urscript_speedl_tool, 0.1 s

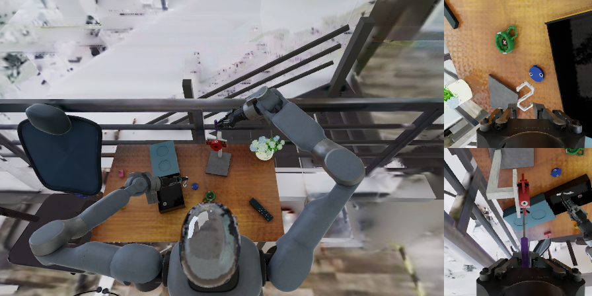R -33 853 687, -71 68 18, -27 -2 -96, 13. L -216 1164 564, 60 67 44, -77 63 8, 27. Camera 1268, -1 84 55, 100 1 0

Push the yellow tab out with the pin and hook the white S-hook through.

speedl(in_tool([0.000, 0.000, 0.000, 0.00, 0.00, 0.00]), a=5) # right
rq_move(255) # right
speedl(in_tool([-0.057, -0.048, 0.030, 0.15, -0.03, -0.75]), a=5) # left
rq_move(255) # left
